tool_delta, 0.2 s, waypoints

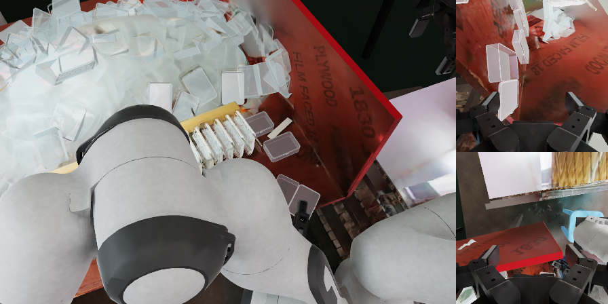R 346 473 488, -1 100 -1, 23 -1 -97, 85. L 159 833 336, 25 15 95, 16 -98 12, 85. Camera 900, 0 86 52, 100 0 0

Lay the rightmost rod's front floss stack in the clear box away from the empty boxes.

R501504496500500500500 L500500500500500500499
